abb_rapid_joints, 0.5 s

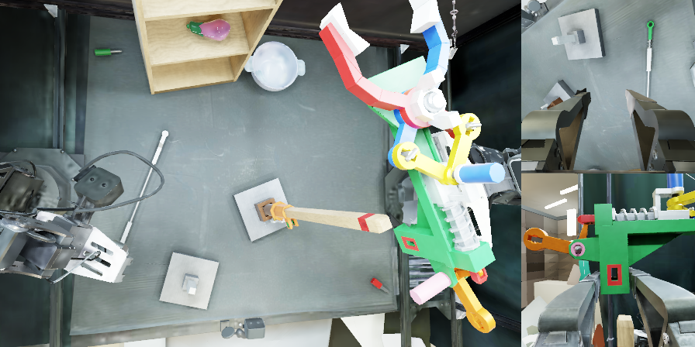R joints -10 -20 18 -43 -44 51, -44 -38 557, -37 78 50, 91 41 3, 26. L joints -28 -48 41 2 72 -94, -94 291 223, -17 -37 -91, 39 83 -41, 36. Camera -4 200 850, 6 -26 -96, -1 -97 26
T_ROB_R: MoveAbsJ [-10.2,-19.6,18.4,-43.3,-44.4,51.4], vmax, fine, tool0;
T_ROB_R: g_MoveTo 25.9;
T_ROB_L: MoveAbsJ [-27.7,-47.6,41.4,1.7,71.7,-93.7], vmax, fine, tool0;
T_ROB_L: g_MoveTo 36.3;

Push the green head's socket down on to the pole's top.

T_ROB_R: MoveAbsJ [-10.8,-17.9,18.1,-42.7,-43.4,51.9], vmax, fine, tool0;
T_ROB_R: g_MoveTo 14.0;
T_ROB_L: g_MoveTo 37.1;
